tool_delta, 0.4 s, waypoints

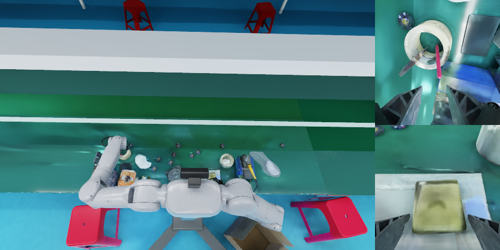R 213 1418 313, -1 76 65, 100 0 2, 67. L -476 1269 474, -33 93 16, 9 20 -97, 30. Camera 1436, 2 88 48, 100 -2 0

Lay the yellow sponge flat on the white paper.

R506500485500500500501 L500500501500500500501
